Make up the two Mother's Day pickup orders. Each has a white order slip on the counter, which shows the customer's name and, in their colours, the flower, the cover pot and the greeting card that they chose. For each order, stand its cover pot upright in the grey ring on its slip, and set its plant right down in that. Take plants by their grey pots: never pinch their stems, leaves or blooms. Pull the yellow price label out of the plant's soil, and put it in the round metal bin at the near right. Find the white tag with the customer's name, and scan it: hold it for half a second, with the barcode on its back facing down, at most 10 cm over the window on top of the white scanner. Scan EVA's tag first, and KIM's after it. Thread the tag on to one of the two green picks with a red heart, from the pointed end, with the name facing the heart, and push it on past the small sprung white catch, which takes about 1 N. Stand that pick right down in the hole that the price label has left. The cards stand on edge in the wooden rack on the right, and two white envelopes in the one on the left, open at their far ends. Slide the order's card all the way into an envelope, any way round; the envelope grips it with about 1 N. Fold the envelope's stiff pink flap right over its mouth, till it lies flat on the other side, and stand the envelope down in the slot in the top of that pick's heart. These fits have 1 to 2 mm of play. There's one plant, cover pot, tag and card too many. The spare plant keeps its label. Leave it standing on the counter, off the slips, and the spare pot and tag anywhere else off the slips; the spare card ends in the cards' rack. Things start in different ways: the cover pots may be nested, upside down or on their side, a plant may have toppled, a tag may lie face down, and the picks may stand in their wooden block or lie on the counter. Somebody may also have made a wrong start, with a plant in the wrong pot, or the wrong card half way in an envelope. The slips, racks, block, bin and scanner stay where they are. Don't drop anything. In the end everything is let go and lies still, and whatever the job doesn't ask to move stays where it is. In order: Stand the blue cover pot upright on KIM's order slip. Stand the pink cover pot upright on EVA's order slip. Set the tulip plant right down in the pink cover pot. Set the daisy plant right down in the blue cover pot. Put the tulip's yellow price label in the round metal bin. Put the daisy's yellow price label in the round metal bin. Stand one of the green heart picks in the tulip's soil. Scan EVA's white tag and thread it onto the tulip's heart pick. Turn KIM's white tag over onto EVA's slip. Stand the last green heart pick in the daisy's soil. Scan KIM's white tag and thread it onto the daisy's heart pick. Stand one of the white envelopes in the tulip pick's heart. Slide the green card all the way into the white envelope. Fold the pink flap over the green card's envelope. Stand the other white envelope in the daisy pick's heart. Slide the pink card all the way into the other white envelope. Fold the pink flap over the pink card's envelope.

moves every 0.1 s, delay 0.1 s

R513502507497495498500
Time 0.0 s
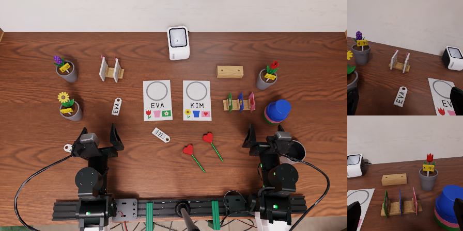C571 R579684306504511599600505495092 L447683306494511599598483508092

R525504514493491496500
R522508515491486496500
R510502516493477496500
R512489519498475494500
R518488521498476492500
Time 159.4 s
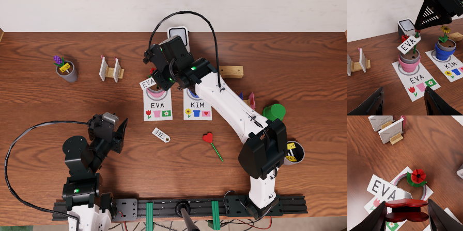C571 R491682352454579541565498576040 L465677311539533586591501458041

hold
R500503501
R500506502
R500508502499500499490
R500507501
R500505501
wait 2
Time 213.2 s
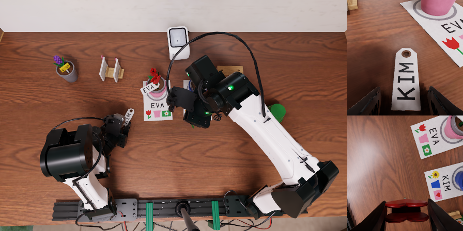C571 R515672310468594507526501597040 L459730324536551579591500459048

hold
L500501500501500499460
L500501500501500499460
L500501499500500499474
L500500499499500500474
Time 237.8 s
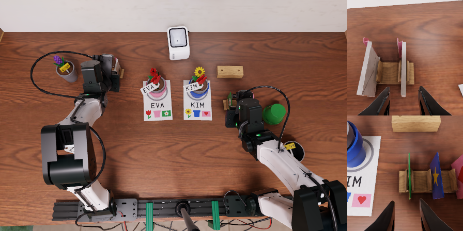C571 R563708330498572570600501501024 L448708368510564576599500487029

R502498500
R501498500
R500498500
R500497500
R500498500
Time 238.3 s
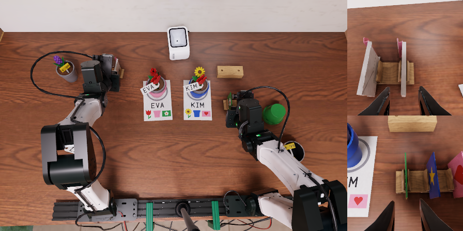C571 R564708330500572570600500500024 L448708368510564576599500487029

R499498500
R499498500
R500498501
R500498501
R499498500
R499498500
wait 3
R500509504 L500508504
R500516507500499500500 L500515507
R500524507 L500520507
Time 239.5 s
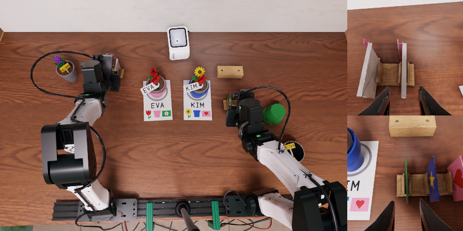C571 R563707332500569573600501500024 L448708369510564576599500487029

R500528502495498499500 L501518507499499500500
R501524501496498499500 L501511507
R501520501497498500500 L501507507
R501519501497498500500 L501505507
R501519501496498499500 L502504508
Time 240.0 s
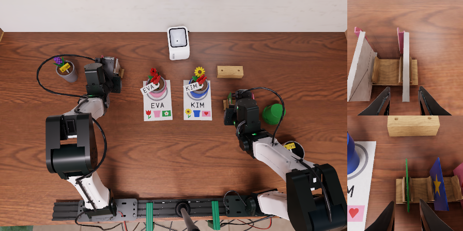C571 R563713334500568573600501499024 L447716370510565575599500487029

R500519500496497499500 L502504509
R500518501496497499500 L502503509
R500515500497497499500 L502499509
R500512498497498499500 L502495509
R500510498497498499500 L502493509503500500500
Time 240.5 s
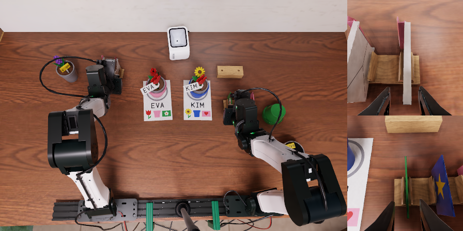C571 R564716335500569573600501499024 L447720370509566574599500488029

R500510497497498499500 L502492509503500500500
R500510498497498500500 L502493508
R499510498497498500500 L502493508
R500508498497498500500 L502494507
R499504499 L501496504
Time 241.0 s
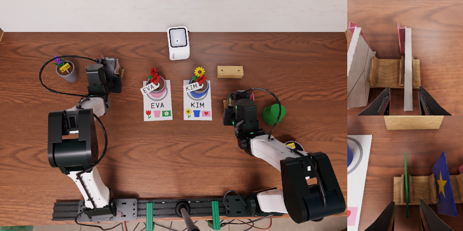C571 R564717335500570572600501500024 L447719371509565575599500488029

R500502499 L500498502
hold
hold
hold
hold
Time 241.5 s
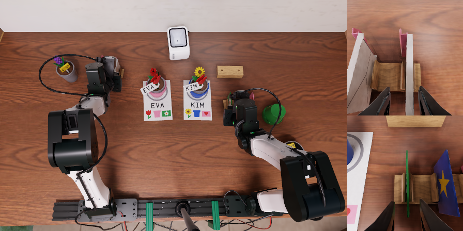C571 R563718335498570571600501501024 L447718373509564576599500488029

hold
R500500500500500500476 L501500500500500500471
R500500500500500500476 L500501500500500500471
R500501500500500500494 L501501500500500500493
L499502499500500501495
L500500499500500501495
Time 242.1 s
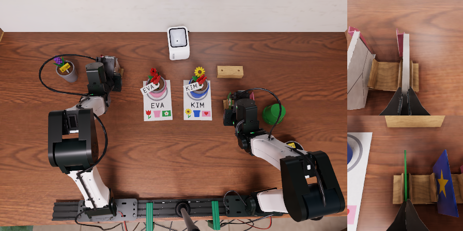C571 R564718335499570571600501501001 L447718373509564576599500488006

L500500499500500501495
R498481505505500501499 L498486500503500501495
R497462511510500502499 L496471500505501501495
R497450508512499502499 L496462499506500501495
R498442507514499502499 L498453498507501501495
R495447506512492501499 L501445494507505501495
R493454506509485500499 L502443490506509502495
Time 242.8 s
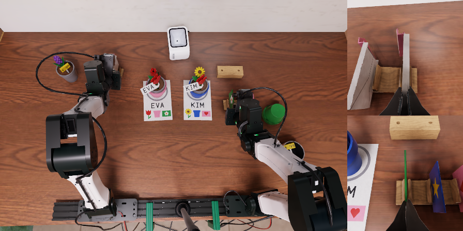C571 R564710334497566575600502502002 L447712372509562578599500488006

R493465508507486499499 L501453493506508502495
R487466510508483499499 L506462483504513501495
R483468508507480499499 L512473471501518500495
R486469508507483499499 L512478471501518499495
R483473508507481499499 L515480466502520499495
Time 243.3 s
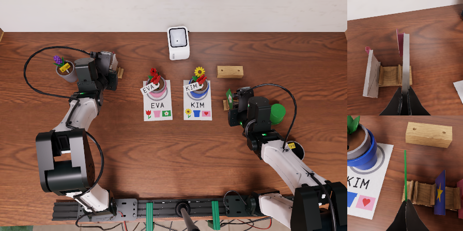C571 R561705333484567573598502520002 L448701366516563576598502478006

R481478507506480499499 L519483460501522499495
R483481506505482499499 L518484462501520499495
R481481506505482499499 L520481462503520499495
R480481506505481499499 L521484458503521499495
R482480506505482500499 L520487458502520499495
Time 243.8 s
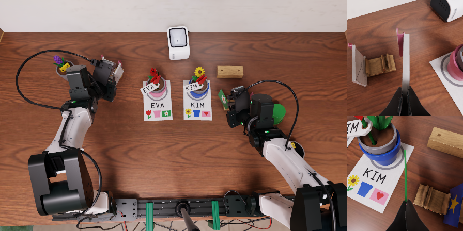C571 R556704332469567567591501541002 L453697354531564570591501459006

R479479505505481500499 L520487458503521499495
R476479504505479500499 L520488456503522498495
R476480504506480500499 L519489458503520498495
R475480504506479500499 L521490458504521498495
R475480503506479500499 L522491455504522498495
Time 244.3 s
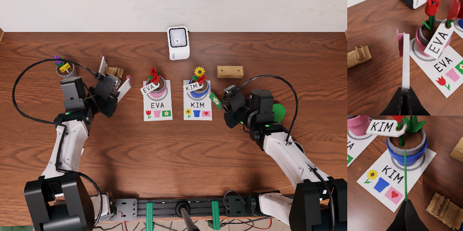C571 R549702330455568558580501561002 L458695338545566561580500440006

R477480504506481500499 L520492459504520498495
R474479502507480500499 L520492459505521497495
R471480501506477500499 L521494456504522497495
R474480502506480500499 L518495463504519497495
R473479502507479500499 L518496464505521497495
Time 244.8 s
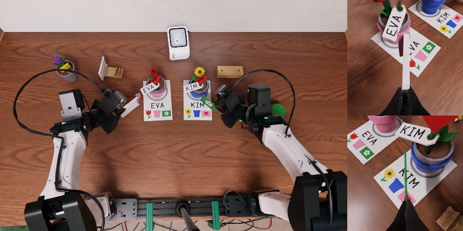C571 R543701329444569546564501577002 L464695323557567547565498424006

R470479500507476500499 L519498460503523496495
R475481502506481501499 L516497469504518496495
R474480502507479501499 L516490474508520497495
R472480500506477501499 L517487471507521497495
R468479500507473501499 L514486479508517497495
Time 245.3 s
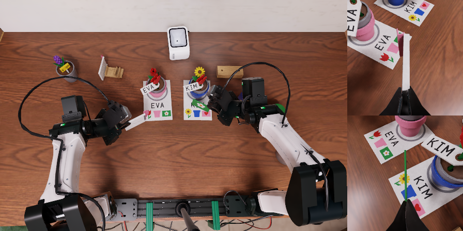C571 R536699327436570531545501589002 L468697310566569530547494412006

R468478499507472502499 L509483494511511497495
R469478499508472502499 L507483500510507496495
R469478499509471502499 L507484499507504495495
R469479499509471502499 L507485499505503495495
R470480500509471503499 L507486498504502495495
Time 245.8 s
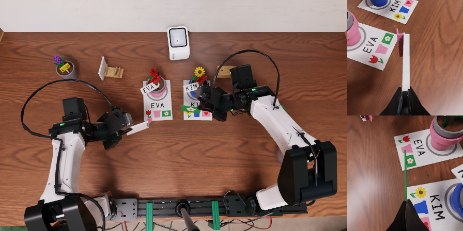C571 R526697324431572508514503599002 L470696307568568526537499407006

R472480500509471503499 L506488500504502495495
R473481500509471504499 L504492500503501496495
R474485497507471503499 L502496500
R475490493505472503499 L500498499
R472492494506479504499
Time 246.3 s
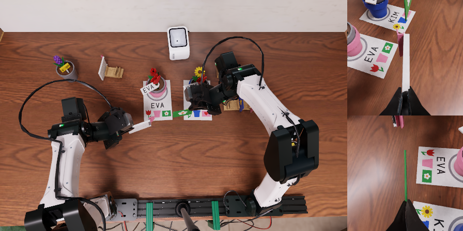C571 R519694322433572482480505598002 L472693307572564527534501406006

R472492497507487505499
R473489497505493504499
R476488498503497504499
R479489501503498504499
R481489500501500503499
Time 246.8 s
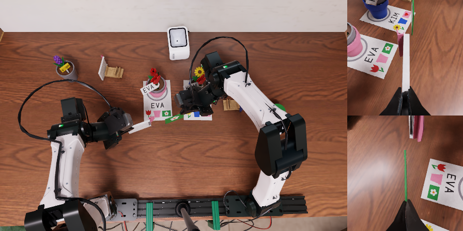C571 R512695319435572475465502594002 L471693307572564527535501406006

R482489500
R482489500
R482489500
R484489501
R487489501
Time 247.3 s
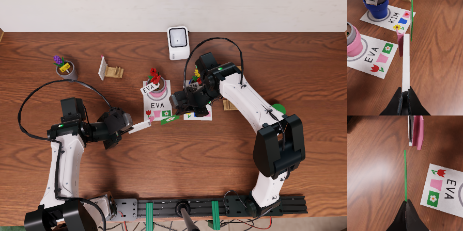C571 R508695318435572474465502594002 L471693307572564527535501406006

R489489502501500503499
R490490502501500503499
R490490502502499503499
R490489502502499503499
R491491502501499503499
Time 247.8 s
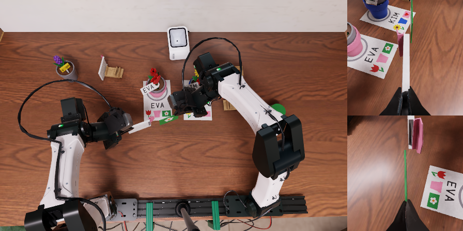C571 R507694318435572474465502594002 L471693307572564527535501406006

R494494502
R497497501
hold
hold
hold
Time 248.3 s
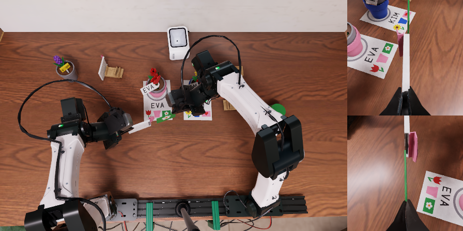C571 R505692318433570475464500593002 L471693307572564527535501406006

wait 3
L504501501
L507500502
L509501501
L511501501
L512502501
L512503500
L508503500497499500495
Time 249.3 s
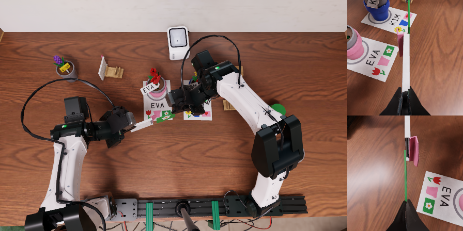C571 R505692318433570475464500593002 L474692308571564528535503406006

L505503499497499500495
L504503499
L504502499
L504502499
L504502500
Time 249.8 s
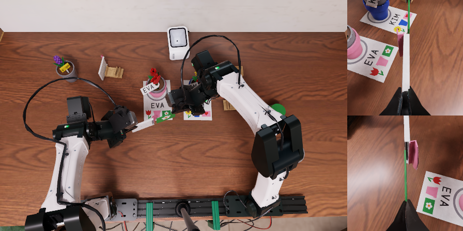C571 R505692318433570475464500593002 L474692308571565528536501407006

L503502499
L502502499
hold
hold
hold
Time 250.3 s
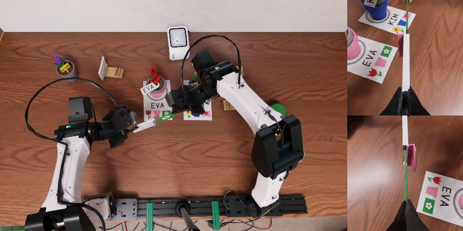C571 R505692318433570475464500593002 L475693308571565527536500407006

hold
L500499500
L500498500
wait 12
L500498501
L500498501
hold
hold
hold
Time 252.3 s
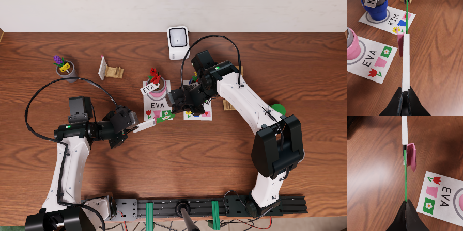C571 R504692318433570475464500593002 L475693307571565527536500407006

hold
R498500499
R495500498
R494501497
R493501497
R492501498
R494501498
R493501497
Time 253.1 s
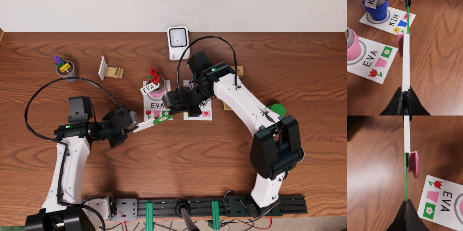C571 R502692317434570474463500593002 L475692308571565528536500407006

R493500497
R492500496
R493500495
R492500496
R493500496
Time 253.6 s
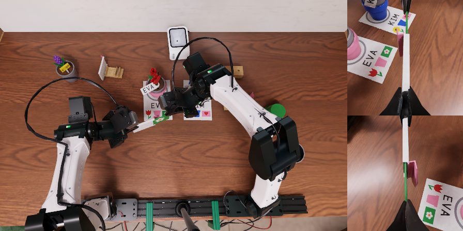C571 R499692316434571474463500593002 L475692308571565527536500407006

R493500496
R493500496
R493500496
R493500495
R493501495
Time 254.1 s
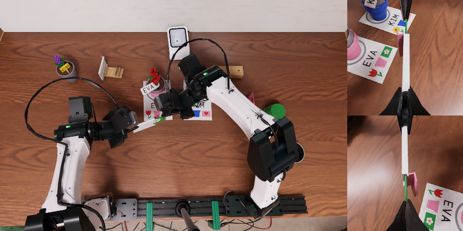C571 R496692315434571474464500593002 L475692308571565527536500407006

R493500495
R492500495
R491500494
R491500494
R495500495
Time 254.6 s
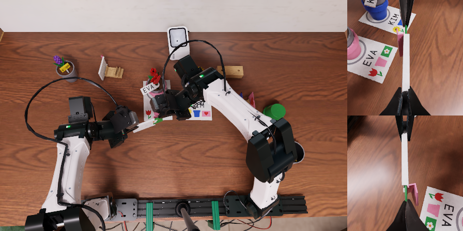C571 R493692314434571475464500593002 L475693308571565527536500407006

R497500496
R498500497
R499500497
R499500497
R499500497
R500500497
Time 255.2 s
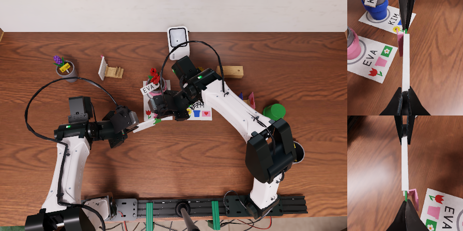C571 R492692314434571475464500593002 L475693308571565527536500407006

R501499498
R501499498
R501499498
R502499499
R502498499
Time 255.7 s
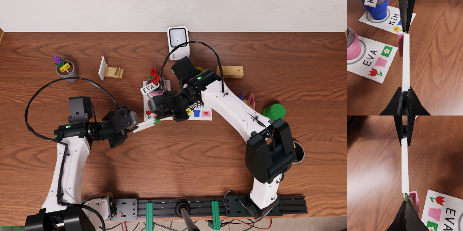C571 R491692314434570474464501593001 L475693308571565527536500407006

R502498499
R502499499
hold
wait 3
R501499502500500500514
R502498504500501501509
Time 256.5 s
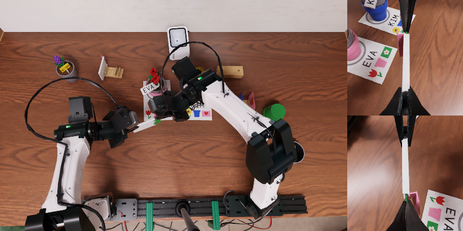C571 R492692313433570475465500593003 L475692307571564527536500407006

R510496506499501504505
R518494508498500506500
R522491510499499507500 L499502500
R522489513501499508500 L499502500
R513490510502499507500 L499502500
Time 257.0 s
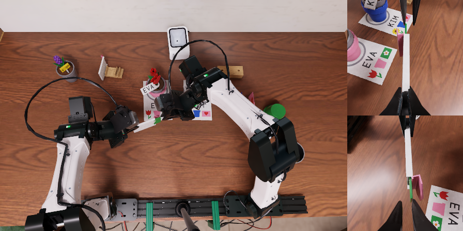C571 R497692314432567472465504594010 L476692307572564527536500407006

R505492508503499506500 L499502500
R496494511507495499500 L501506494498493500494
R491496515511492492500 L503511488497485500495
R489501524515491488500 L505504485496479500495
R488515524515490485500 L505496489495475499495
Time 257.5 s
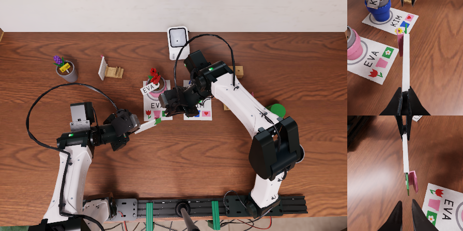C571 R498688316433569472461500592010 L477693306570563534541503409006

R493525522513490482500 L501496496494480499495
R495526523513490480500 L497502499492485499495
R496524526513491480500 L495508501493490500495
R497523528514491481500 L496507501496494501494
R499524521510494487500 L497505500498496501495
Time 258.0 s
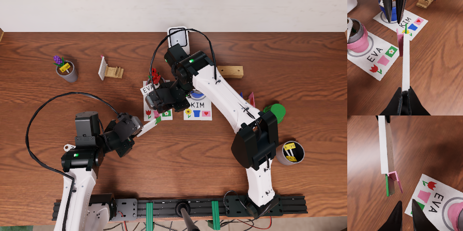C571 R494692321453584474450499586010 L478691304564563544557500417006

R500524514505496493500 L498503500499498501495
R500522508502498496500 L498502500
R499522505500499498500
R499524504499499498500
R499523502498499499500
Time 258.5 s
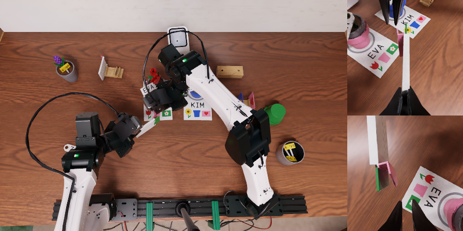C571 R494695323459588477447498585010 L477692304562564545558500419006

R497521502498499500500
R497520501497499500500
R497516502
R497514502
R497514503
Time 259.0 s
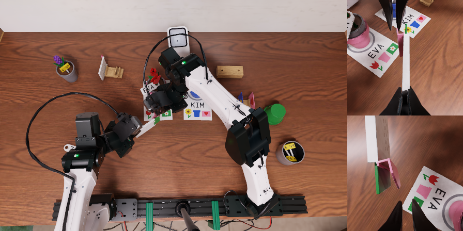C571 R494699322460588475447500585010 L477692304562564545559500419006

R497514503
R497513504
R497513504
R498511503
R498507503
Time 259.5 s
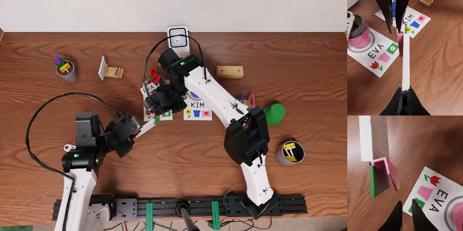C571 R494700322460588474446501584010 L477692304562564545559500419006

R498501503
R499498502
R499498502
R499498502
R499498502
R499498502
R499498502
R499498502
hold
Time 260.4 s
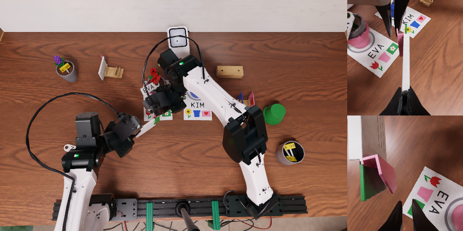C571 R494702323460588473446501584010 L477692304562564545558500419006

hold
hold
hold
R501500500500500499536
R501500499500500499536
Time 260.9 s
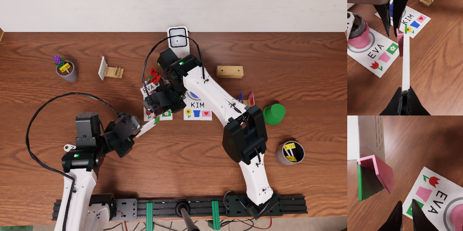C571 R493702323460588474446500584020 L477692304562564545558500419006

R501500499500500499517
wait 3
R499499498499500501500
R496497497498500503500
R495496496497500504500
R493495494496500505500
R492494494496500506500
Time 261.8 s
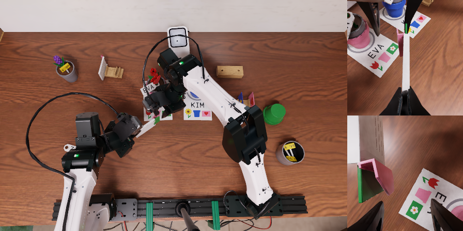C571 R493702323458587473446500584046 L477692304562564545558500419006

R492494494496500506500
R492493493495500506500
R492493493495500507500
R492493493496500506500
R492492492495500507500
